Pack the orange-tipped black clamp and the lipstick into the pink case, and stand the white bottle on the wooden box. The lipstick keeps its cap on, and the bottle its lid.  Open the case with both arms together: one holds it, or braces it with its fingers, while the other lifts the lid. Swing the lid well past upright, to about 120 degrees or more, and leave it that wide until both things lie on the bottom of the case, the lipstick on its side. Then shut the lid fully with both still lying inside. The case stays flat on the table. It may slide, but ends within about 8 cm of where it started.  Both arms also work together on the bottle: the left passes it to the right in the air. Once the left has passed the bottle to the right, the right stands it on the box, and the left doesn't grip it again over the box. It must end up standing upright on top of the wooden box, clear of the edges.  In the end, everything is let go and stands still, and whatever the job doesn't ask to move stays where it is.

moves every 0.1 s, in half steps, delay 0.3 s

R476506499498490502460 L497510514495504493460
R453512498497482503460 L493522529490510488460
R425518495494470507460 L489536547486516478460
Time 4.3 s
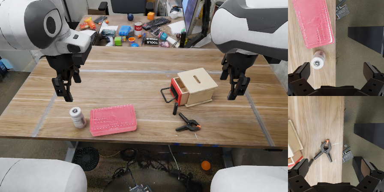C548 R567611356502600500497500400085e565525238 L442615356501600494497494400085e438524244

R405526493492464510460 L490550561482520471460
R408530491492464510460 L495554567480518471460
R405534493490464510460 L498558571480520471461
R405538495490462510467 L502560574480520471476
R411536496492464510482 L503554570482520471491
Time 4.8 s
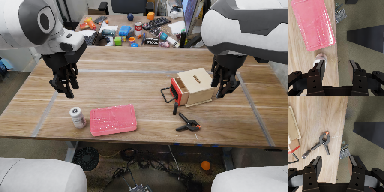C548 R556612356500600499513499401033e567525239 L439618361511599489488490401024e437522253

R408538500491464512500 L501554570482520469500
R405538501493462513500 L499556569483520467500
R411534503493464513500 L499550561482518469500
R407534502493464513500 L497552559482518469499
R403534501493462513499 L497554561483520467499
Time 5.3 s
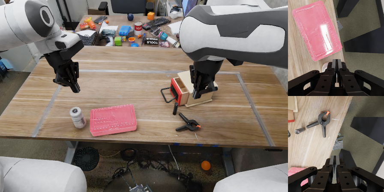C548 R540617354495600494535496406001e570523244 L437628372526594478475485404001e435518277

R407532502493464513499 L499552557485518468499
R405534503493464513499 L497556559485518466499
R403534505493464513499 L495558558487518466499
R407534504493466513499 L494556556487516466499
R403536503495464513499 L490560555488516464499
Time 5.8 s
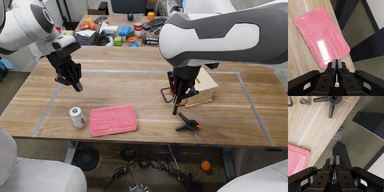C548 R525622352490599490555498417001e571520252 L436636380539586468462484409001e435521300

R401538502495462515499 L490562555488516462499
R407536504495464513499 L491560551489514465499
R405538503495464513499 L492564552490514463499
R401540502496464516499 L497568551490514461499
R405540503496466516499 L500564547492514461499
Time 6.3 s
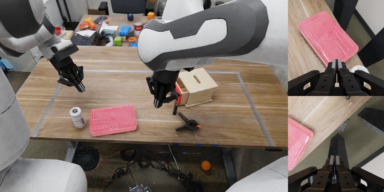C548 R509626351485598486573501432001e569518262 L434646388551575459451486414001e434531321

R403542501496466516499 L499570541492512461499
R403544501496464516499 L500574537493512459499
R407542502497466514499 L501568531495510460499
R405544503498466516499 L503548525496508470499
R401546502498466516499 L504528519499504479499
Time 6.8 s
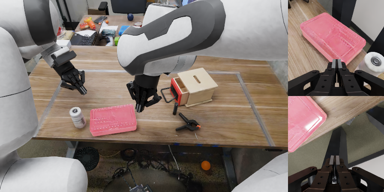C548 R493632351480596482586508449001e563517272 L432657394561562451442493419001e429544337

R407546502498468516499 L507508516499502487499
R405550501498466516499 L510494512500500490499
R403552501500464518499 L508492510502500492499
R409550502500468516499 L508494508500500492499
R407556502500468516499 L507496504500498492499
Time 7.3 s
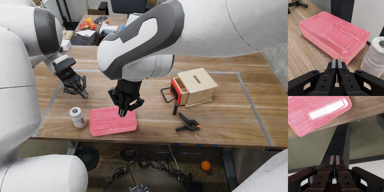C548 R478638350476595478594516469001e556518282 L432664396565555448438498421001e425554344

R412558501500468518499 L507496504500498492499
R416558501500470518499 L507498504500498492499
R436546502499478514499 L507498504500498492499
R448546505500482510499 L507498504500498492499
R458542505500484510499 L507498504500498492499
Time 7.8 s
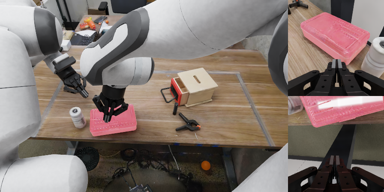C548 R463645349472592474596526489001e548521292 L432664397565555448438498421001e425554344

R463540502502484511499 L507498504500498492499
R465540500502486511499 L505500503499500494499
R469536499500490510499 L503502503
R471532500500492508499 L502504502
R473530502500492508499 L502504502
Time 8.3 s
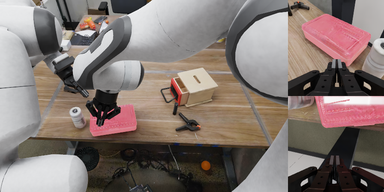C548 R457651349470591472595531500001e542524298 L433663397567554448439499421001e425554344

R475528503500492508499 L502504502
R475528503498492508499 L502504502
R477526501499494506499 L502504502
R481522502499496506499 L502504502
R483518502
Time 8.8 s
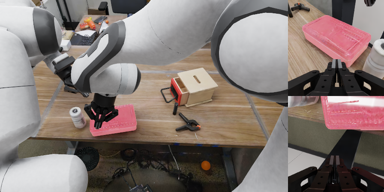C548 R455655349469590471594534505001e540526301 L433663397567553448439500421001e425555344

R485514503
R487512503
R487512503
R487512501
R491512502
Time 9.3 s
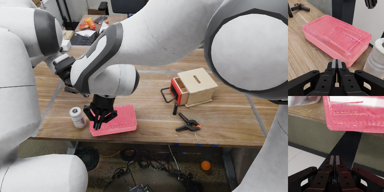C548 R454656349469590470594535507001e539527302 L433664397567553448438500421001e425556345

R493510503
R495506503
R496502501
R498502502
hold
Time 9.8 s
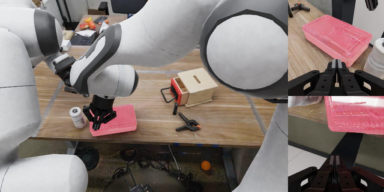C548 R453657349468590470593536507001e538527303 L433663397567553448438500421001e425556345

hold
R499532504 L515520487
R499554506 L527538479
R499572506 L537552471
R499560504 L532550474
R496554507 L528548474
R494540509 L524540477
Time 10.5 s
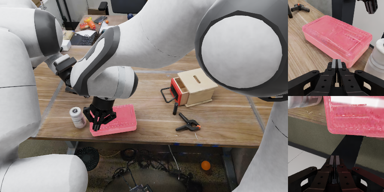C548 R453662349467590470593536507001e537529305 L435666396567552447438500421001e425556345

R493534511 L521536478
R496528509 L521532478503500505499
R496526507 L519528480503500505499
R497520505 L516524483503500505499
R497518505 L516522483505500505499
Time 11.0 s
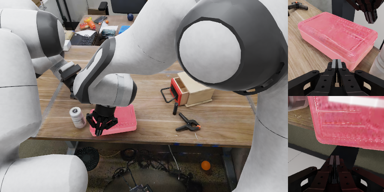C548 R453671350468590470593536507001e533533310 L439672392568551447438500421001e426557346

R495516505 L516522483505500505499
R497518505 L517522481503500505499
R497516505 L515520481503500505499
R497512505 L511516486503500505499
R497508505 L508512490505500505499
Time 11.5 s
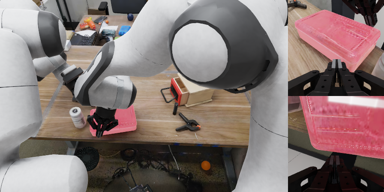C548 R453674351468590470593536507001e532535312 L441674390568551447438500421001e426557346

R495504503 L506510491505500505499
R497500503 L506510491505500505499
L506508491503498505499
L508508492503498505499
L506508491503500505499
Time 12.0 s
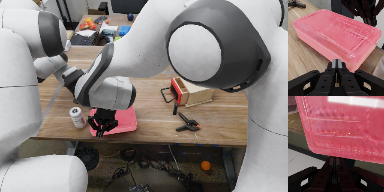C548 R453676351468590470593536507001e531536314 L441675390568550447438500421001e427557346

L506508491503500507499
L506508491503500507499
L506508491503500507499
L506508491503500507499
L506508491503500507499
L506504491
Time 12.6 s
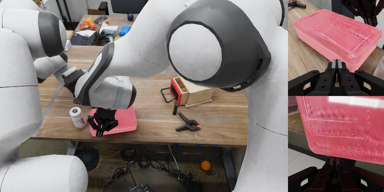C548 R453675351467589470593536507001e531536314 L442675390568550447439500421001e427557346

L504500493
L499494496
L497494497
L494494499
L494498501
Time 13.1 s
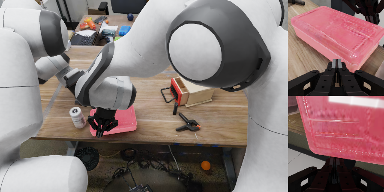C548 R452676351467589470593536507001e531536314 L443677389567552447438500421001e428556346

L494498501
L496500501
L496500501
L496500501
L496500501
L496500501
L496500501
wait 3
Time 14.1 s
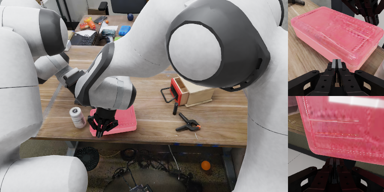C548 R452676351467589470593536507001e531536314 L443676389567553448439500421001e428555345

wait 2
R498500508
R496500518 L500498500
R496500520
R498498520
R501492515
R503484515
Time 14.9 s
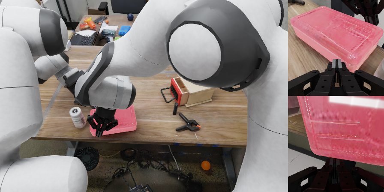C548 R452675353467589470593537507001e531536314 L442676389567553448439500421001e428555345

R503474515
R504464517
R506454520507500497499 L503500497
R508448520516502500499 L503500497
R509442523533502501499 L503500495
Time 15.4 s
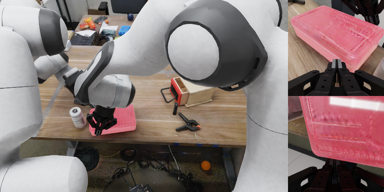C548 R451674353466589469592538507001e531536314 L442676389567554448439500421001e428555345

R509442523547502502499 L504500493
R509442523556502504499 L504502493
R511442523560500507499 L504504491
R513444525560500507499 L504510491
R514446530557500509499 L505516489
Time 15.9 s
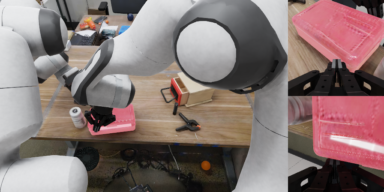C548 R449669355464592484592538512001e533533309 L442676390567554449439500421001e428555345

R512444538556502508499 L505524487
R511444543554502508499 L504532482
R510438558538502504499 L504536480
R507434567520500502499 L504536482
R503436579506500499499 L503532488
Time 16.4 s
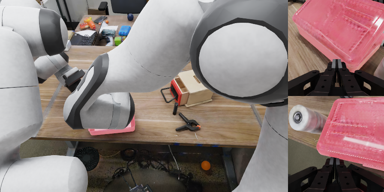C548 R448661359458589517589537525001e534529303 L442677389567554448439500421001e428555345

R493436587 L499526496
R489448567496498499499 L498520502
R485464564494498499499 L497518503506500499499
R483480566492498498499 L497516505506500499499
R484490560493500496499 L497516505506500499499
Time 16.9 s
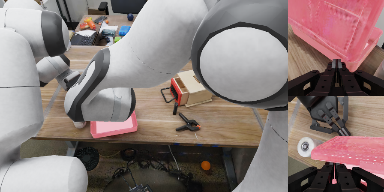C548 R449652375457587525589536528001e534528302 L443679386567552447439498421001e428556346

R482506572495500497499 L497516503506500499499
R480520582 L497514503506500499499
R481526574 L497514505506500499499
R482538578493500496499 L473510512506502499499
R482548578491498496499 L447506519506502499499
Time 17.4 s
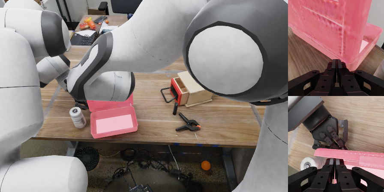C548 R446649386457587523589537528001e533531306 L443680385567552447439497421001e428557346

R484544570491498496499 L436504520507502497499
R485550564491496494499 L413496521507502497499
R485554558491496494499 L398490516
R486558554491496494499 L386486513502506498499
R495518532487496493499 L385480509500506498499
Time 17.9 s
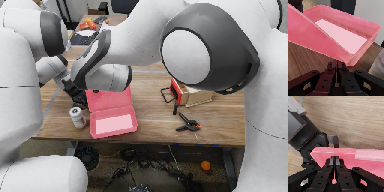C548 R444657399457588520589538524001e529538315 L438679387568553449441499420001e426557346

R504478509483494492499 L388474507500508498499
R512440490479496491499 L390472506500508498499
R513436487485498493499 L417484506502508498499
R530428468483500492499 L443496506502508500499
R547430453481500492499 L467508503500508500499
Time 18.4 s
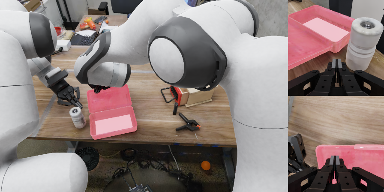C548 R443662404458590512589539523001e527543320 L421673387569553450441499419001e420557345

R563428438478500489499 L479512501500510500499
R583432433479512485536 L482514500500510500499
R598436430481524483536 L479512501500510500499
R595448433484526482536 L479512501500510500499
R603462433486530482523 L479510501500510500499
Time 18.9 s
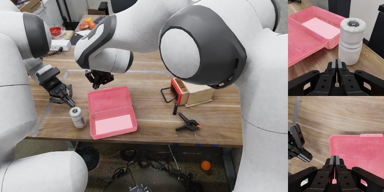C548 R446651400458591502589541519001e532537316 L417671388569553451442500418001e418557344

R609472436486532480510 L479510501500510500499
R605480442486530480500 L479510501500510500499
R609486443486532480500 L479512501500510500499
R611488443486534482500 L479512501500510500499
R604488446487532483500 L483510504502508500499
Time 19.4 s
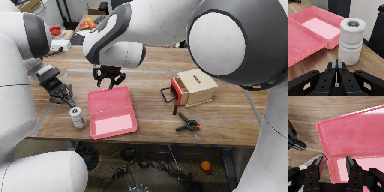C548 R460645392464593501593536499038e540529308 L417671388569553451442500418001e418558344

R607490444487532483500 L485508505502506500499
R611492445487534483500 L485506503
R604492448489532483500 L485506503
R608496448489534483500 L485506503
R610498449489536483500 L485506503
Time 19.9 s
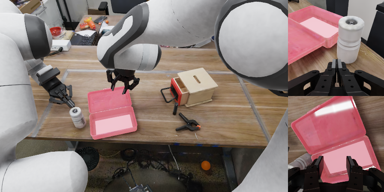C548 R476645387470595500593530477038e546524301 L416672388568553449441500420001e417558345

R605498452491534484500 L485506503
R609502453491534484500 L489506504
R611504453491536484500 L491504502
R602504455493534486500 L496504501
R604506456493534486500
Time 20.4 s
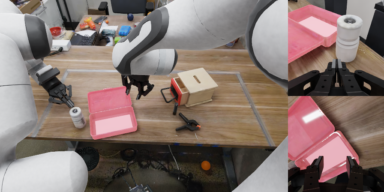C548 R492647381476597500588521457038e552521295 L415672388567554448439500421001e417559345

R606508456495536485500
R599508459495534485500
R601512459497536485500
R601516459497536485500
R597516462499534487500
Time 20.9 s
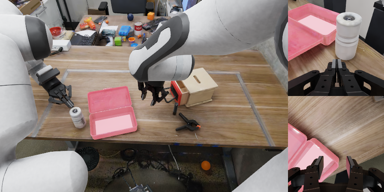C548 R508651376483598499578513439038e556519291 L414673388567554448439500421001e417560345

R597520460499536487500
R599522461499538485500
R593522461499534485500
R591528461499536485500
R586530464499534487500
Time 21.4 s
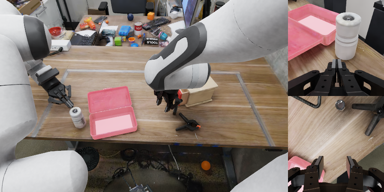C548 R523656372488599499564507423038e560519289 L414672388567553448439500421001e416560345

R579532467501532488500
R560522472500524490500
R546526476500522490500
R535528481500520490500
R533532483500518490500
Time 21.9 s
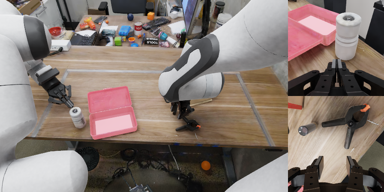C548 R537662368494600499548502412038e561519289 L414673388567553448439500421001e416560345

R530534484500516492500
R530532486500514492500
R527528488500512492500
R525526489500512492500
R523524489500510492500
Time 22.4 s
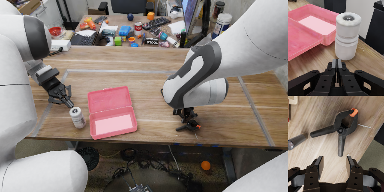C548 R540666367496600500539502408038e561519291 L414673388567553448439500421001e416560345

R523524489500510492500
R521520488499508494500
R519514488499506494500
R517510489499504494500
R514506491501504494500
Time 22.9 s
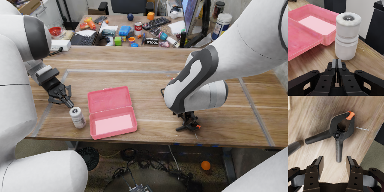C548 R542669366498600500535501406038e560520294 L414673388567553448439500421001e416560345

R514504491501504496500
R514504491
R515506489
R515506489
R513506489
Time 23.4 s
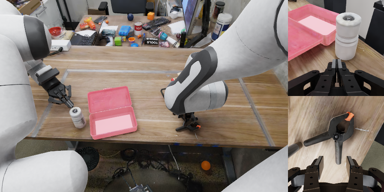C548 R543670366498600500534501406038e560520295 L414673388567553448439500421001e416560345

R513506489
R513506489
R513506489
R513506489
R512504490
R508502494
R503500497
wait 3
R495510505
